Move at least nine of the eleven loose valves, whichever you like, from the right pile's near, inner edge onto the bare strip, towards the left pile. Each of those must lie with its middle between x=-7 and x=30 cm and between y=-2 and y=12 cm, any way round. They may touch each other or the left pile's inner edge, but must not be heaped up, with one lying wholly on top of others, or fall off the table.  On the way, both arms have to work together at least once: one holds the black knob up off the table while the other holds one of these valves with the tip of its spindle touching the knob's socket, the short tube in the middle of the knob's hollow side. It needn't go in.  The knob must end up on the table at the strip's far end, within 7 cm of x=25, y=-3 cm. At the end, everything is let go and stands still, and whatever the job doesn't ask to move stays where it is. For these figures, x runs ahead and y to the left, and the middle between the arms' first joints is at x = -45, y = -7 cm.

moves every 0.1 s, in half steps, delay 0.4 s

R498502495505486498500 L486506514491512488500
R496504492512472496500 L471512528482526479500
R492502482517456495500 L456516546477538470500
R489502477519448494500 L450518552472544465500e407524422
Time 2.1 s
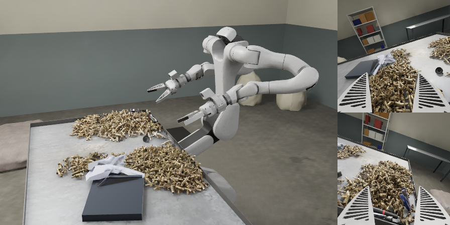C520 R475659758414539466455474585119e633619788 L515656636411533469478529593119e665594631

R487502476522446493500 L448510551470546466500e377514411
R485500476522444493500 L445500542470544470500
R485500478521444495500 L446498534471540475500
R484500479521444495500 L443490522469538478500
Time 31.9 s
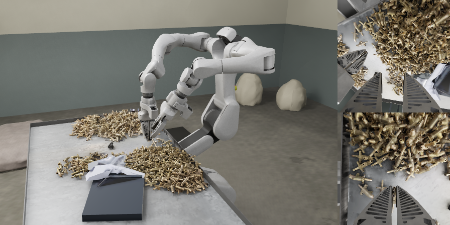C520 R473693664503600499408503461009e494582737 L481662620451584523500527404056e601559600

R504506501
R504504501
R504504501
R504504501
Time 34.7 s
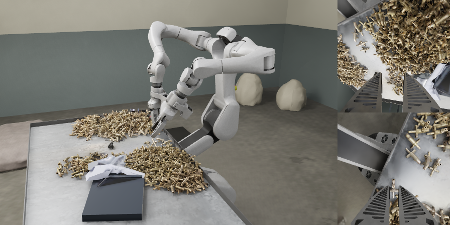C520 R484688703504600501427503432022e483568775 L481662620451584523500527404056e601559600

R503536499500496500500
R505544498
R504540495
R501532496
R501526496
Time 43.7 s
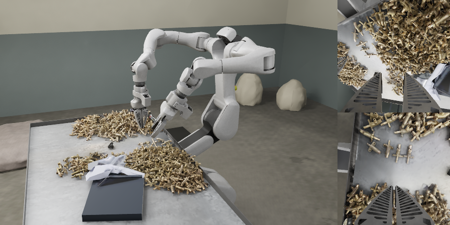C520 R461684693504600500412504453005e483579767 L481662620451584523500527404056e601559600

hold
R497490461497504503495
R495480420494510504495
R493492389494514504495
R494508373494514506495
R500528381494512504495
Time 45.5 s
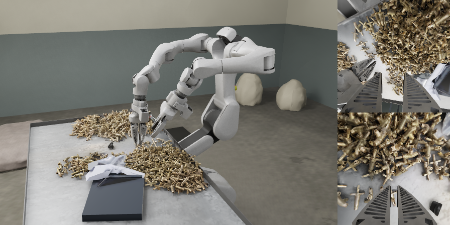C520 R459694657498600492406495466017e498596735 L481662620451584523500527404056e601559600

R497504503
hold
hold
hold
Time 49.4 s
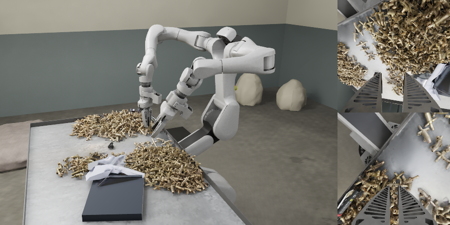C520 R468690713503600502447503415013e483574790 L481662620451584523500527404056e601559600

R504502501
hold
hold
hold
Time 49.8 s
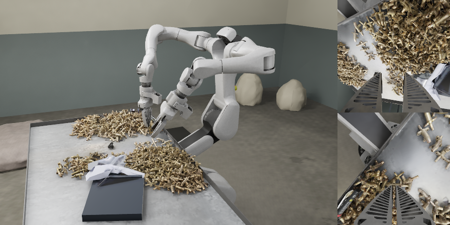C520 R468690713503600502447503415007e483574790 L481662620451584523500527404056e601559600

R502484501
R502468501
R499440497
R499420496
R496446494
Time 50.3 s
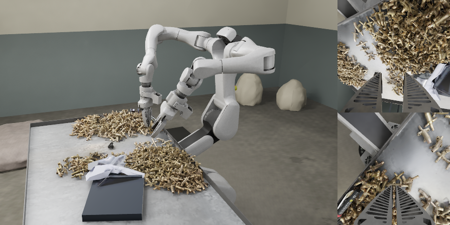C520 R469690713504600502447504415007e483573790 L481662620451584523500527404056e601559600

R495480496
R499496497
hold
hold
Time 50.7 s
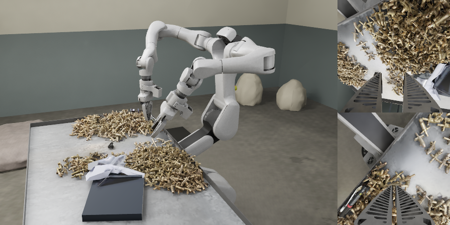C520 R469680714504600502447504415007e484569792 L481662620451584523500527404056e601559600

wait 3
R491486467494504504493
R482474432491506507493
R472484405488510509493
R471498392488512509493
R472510388488512509493
R472516388486510510493
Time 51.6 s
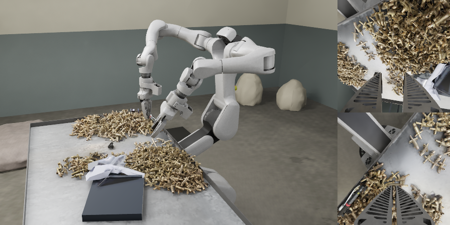C520 R468676708502600499446500416007e484568790 L481662620451584523500527404056e601559600

R474522389486510510493
R475524387488512509493
R475530387488512509493
R477534386487510508493e518570419
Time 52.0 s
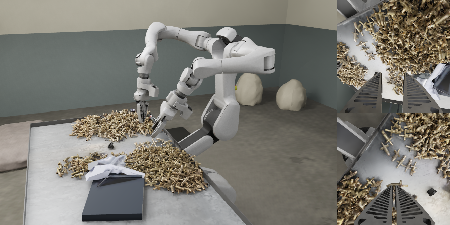C520 R461674686495599490441488420007e483570776 L481662620451584523500527404056e601559600

R481546400489510507493e523576430
R483560417492510506493
R490564445494504504493
R497564471
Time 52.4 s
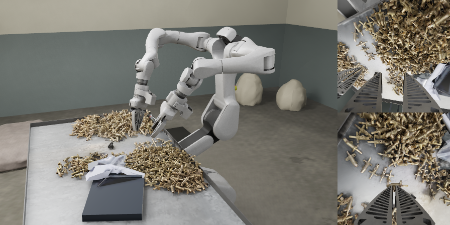C520 R455677663487597480436476427007e484579761 L481662620451584523500527404056e601559600

R501552492
R501538498
R497522501502500501515
R496516501501500503515
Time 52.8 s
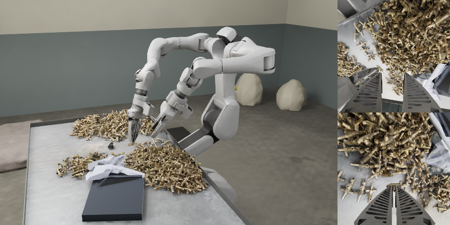C520 R452687648482595475433470432007e488591750 L481662620451584523500527404056e601559600

R497508501499500502513
R497506501
R495504502
R495504502
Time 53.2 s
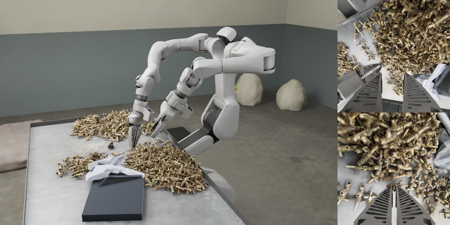C520 R452693647483595475433470432013e490595748 L481662620451584523500527404056e601559600

R496502501
R496502501
R496502501
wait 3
R504464506
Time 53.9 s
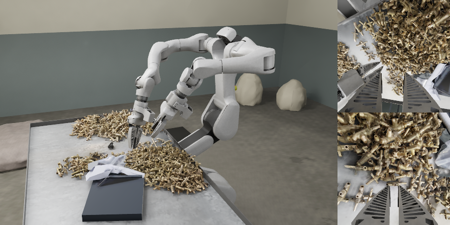C520 R452694647482595475434470432020e490595748 L481662620451584523500527404056e601559600

R507430511
R507434539507478498500
R506458568513456498500
R502474590518440498500
R504482603520432497500
R505492610522428497500e487480566
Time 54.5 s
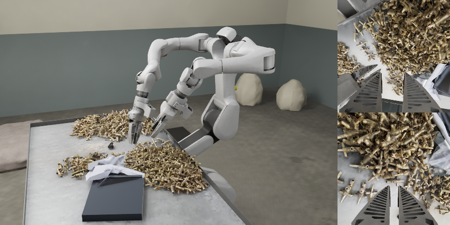C520 R453687650483595476436470429020e488591751 L481662620451584523500527404056e601559600

R506496608522426497500e493488550
R507506611521428495500
R506510613522428497500
R507518600520436499500
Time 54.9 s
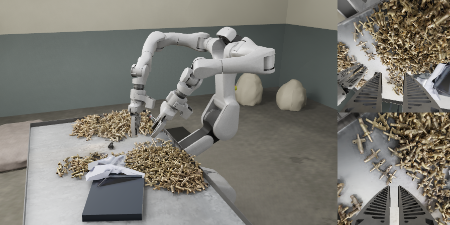C520 R454683668493598484472483406020e483582764 L481662620451584523500527404056e601559600

R506524585518444498500
R504516548510470497500
R507506515503490497500
R504500501
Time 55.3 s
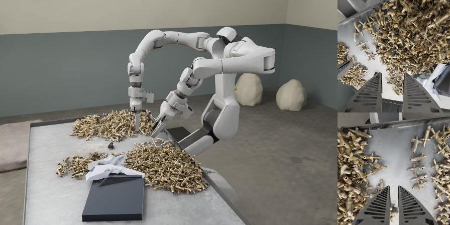C520 R456685689499600498522498403020e482581771 L481662620451584523500527404056e601559600

hold
hold
hold
hold
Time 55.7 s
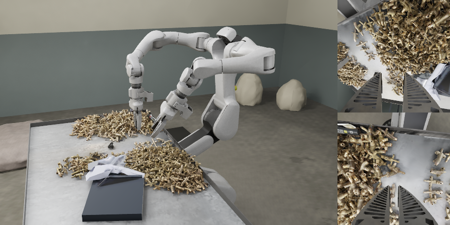C520 R456688698500600504540503408020e482581771 L481662620451584523500527404056e601559600

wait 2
R499520502
R501538503
R503544503
R502540501
R502532501
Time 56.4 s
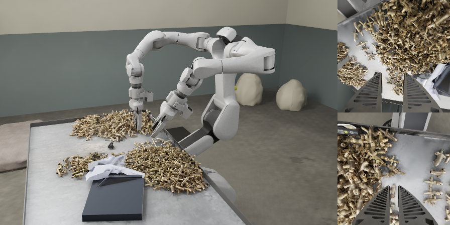C520 R456688698500600504541503409020e482582770 L481662620451584523500527404056e601559600

R502526501
R494518498
R489510496
R494506498500502500479
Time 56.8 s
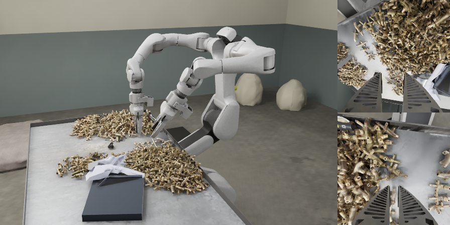C520 R457696698500600504541503409020e483585770 L481662620451584523500527404056e601559600

R501502498500502500479
R501500498500502500491
R501500498500500500491
R501500498500500500491
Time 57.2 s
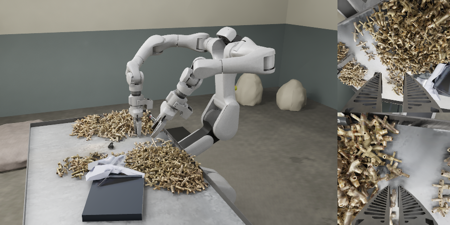C520 R456699698500600504540503409015e483588769 L481662620451584523500527404056e601559600

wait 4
R504484499
R507468498
R505438498
R505418498
R499444497
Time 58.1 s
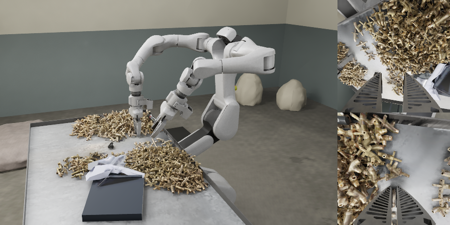C520 R456699698500600504540504409009e483587769 L481662620451584523500527404056e601559600

R494478498
R498494499
R498496499
R498496499
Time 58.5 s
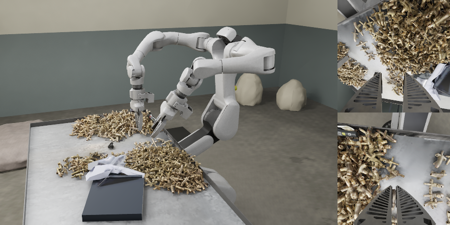C520 R458688698501600504540504408009e482582770 L481662620451584523500527404056e601559600

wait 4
R498492476496522499491
R495484454494546500491
R489488435491564501491
R490494426491572501491
R490500426491574501491
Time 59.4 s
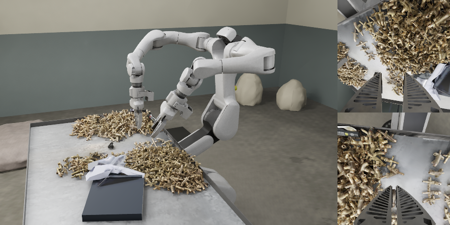C520 R457686697501600503537503407009e482580771 L481662620451584523500527404056e601559600

R493504425491574501491e507502458
R493508425491574501491e510506448
R488508426491574501491
R489510424491574501491
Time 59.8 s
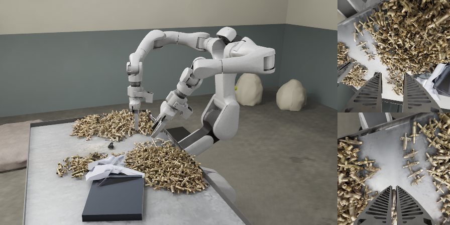C520 R455683683501600496492496400009e483580767 L481662620451584523500527404056e601559600

R492516427491574501491
R496524435493566502491
R496530446496558501491
R501546462498532499491
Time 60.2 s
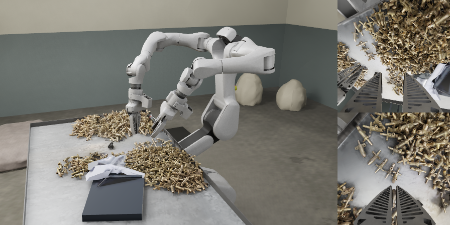C520 R453683668497599489442490419009e485583757 L481662620451584523500527404056e601559600

R506562479500508500491
R503554491
R499538497
R496522501499500502515
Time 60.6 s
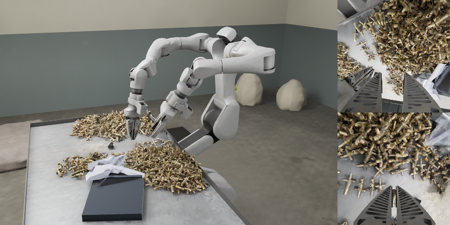C520 R451687655491599486413486452009e492591742 L481662620451584523500527404056e601559600

R496514501499500502515
R497508501502500501513e505514498
R497504501e505512498
R499506502
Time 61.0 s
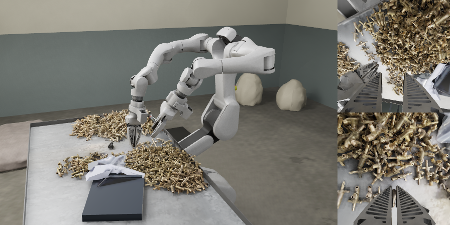C520 R452695653492599486412486454009e496597738 L481662620451584523500527404056e601559600

R497504501
R496502501
R496502501
hold
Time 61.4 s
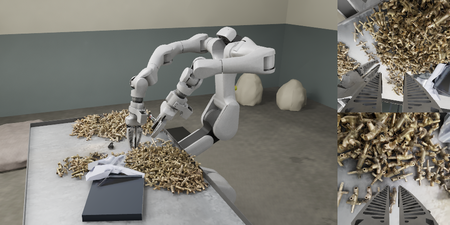C520 R453696653492599487412487454022e497598738 L481662620451584523500527404056e601559600

hold
hold
hold
R503464503
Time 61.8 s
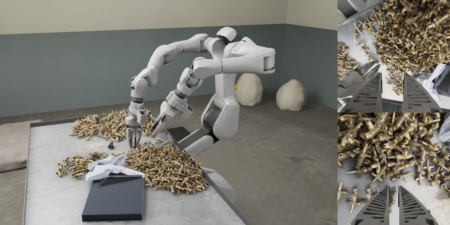C520 R452697653491599487412486454022e497598738 L481662620451584523500527404056e601559600

R504428506
R490426533501500498495
R477442560504500495495
R465464585507500492500
R462478595509500493500
R462492599509500493500
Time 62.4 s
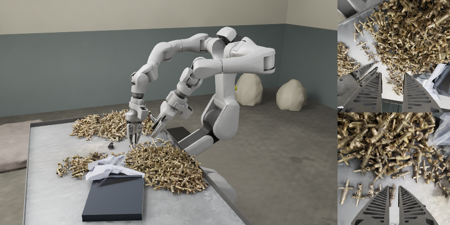C520 R453689655492599487413487453021e494594740 L481662620451584523500527404056e601559600

R463500597507500492500
R467518588507500492500
R468532578506498494500
R483524543
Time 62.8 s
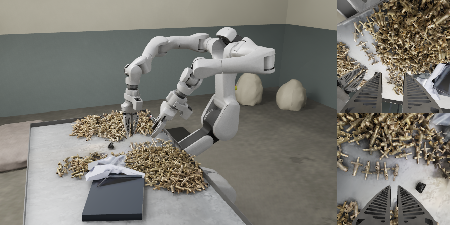C520 R447683672496600493413493452017e488587751 L481662620451584523500527404056e601559600

R495508515
hold
hold
hold
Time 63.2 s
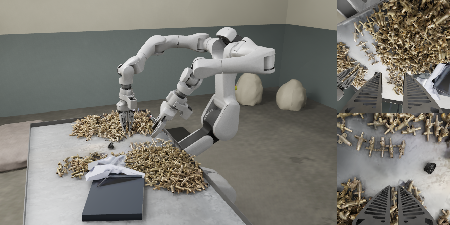C520 R440687688501600498413500451017e485587759 L481662620451584523500527404056e601559600

R497518501
R496538499
R499544497
R503542497
R503532499
R501526498
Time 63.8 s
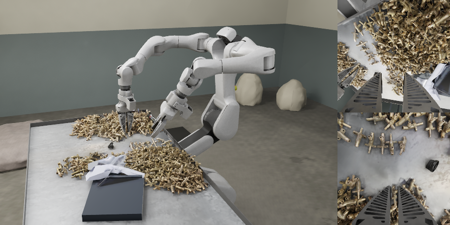C520 R440690689502600498413500451017e485589760 L481662620451584523500527404056e601559600

R497516503
R495512507e497492501
R496506505499500502482e497488501
R496498499499500502482
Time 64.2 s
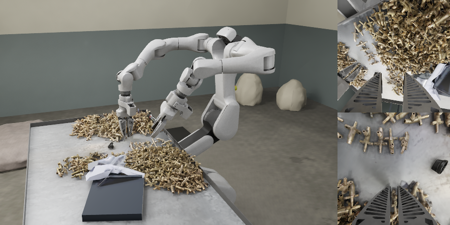C520 R440697688502600498413501451017e486593759 L481662620451584523500527404056e601559600

R497498497499502502492
R498498499500502500492
R498498499500502500492
hold
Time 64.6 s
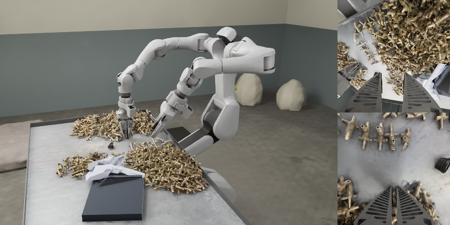C520 R440699690502600498413500451008e486593759 L481662620451584523500527404056e601559600

hold
hold
hold
hold
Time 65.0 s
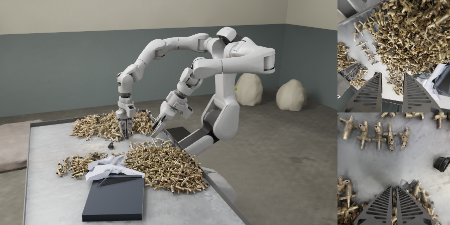C520 R439699690501600498413500451008e486593759 L481662620451584523500527404056e601559600

hold
R504484495
R505468491
R508442488
R511422487
R505446491
R499478496
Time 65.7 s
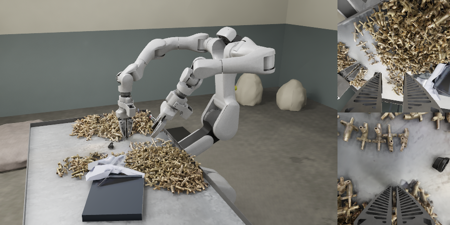C520 R439697689501600498412500452008e485591759 L481662620451584523500527404056e601559600

hold
hold
hold
R507490469495504502492
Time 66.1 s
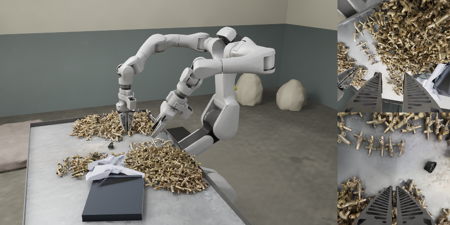C520 R440687687501600498412500452008e485585759 L481662620451584523500527404056e601559600

R510480438489510507492
R515488416486514510492
R518498407485516512492
R522510402485516512492
R523516400483516511492
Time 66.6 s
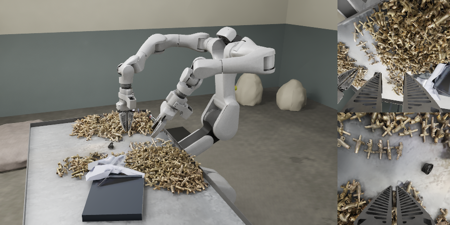C520 R441685683499600495411497454008e485585757 L481662620451584523500527404056e601559600

R520528414486516510492
R519536428489514507492
R516552455495508502492
R513562477
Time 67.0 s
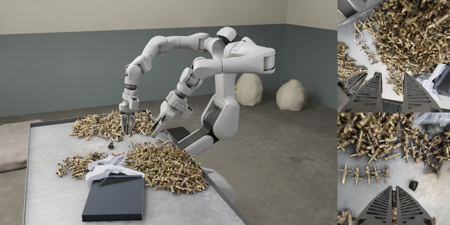C520 R443683663489598484407484466008e488588749 L481662620451584523500527404056e601559600

R506552489
R502536494e512532496
R499522497499498502515
R504518501500498500515
